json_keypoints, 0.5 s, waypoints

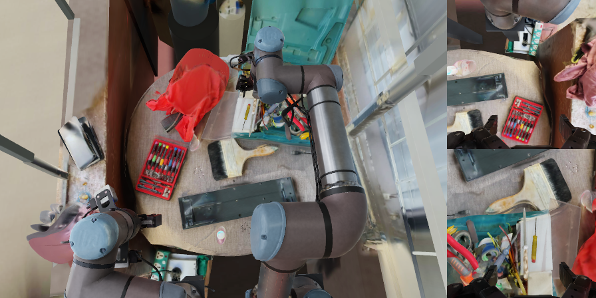R 692 -88 194, -6 1 -100, 23 97 0, 87. L 278 288 335, 18 0 -98, 0 100 0, 87. Camera 206 60 1223, 28 -2 -96, -5 -100 1
{"right": {"points": [698.8, -89.5, 314.0, 679.8, -140.4, 194.4, 703.9, -36.2, 194.0]}, "left": {"points": [257.1, 288.2, 453.5, 278.4, 341.8, 335.5, 278.0, 234.8, 335.3]}}

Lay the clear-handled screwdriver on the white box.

{"done": true}
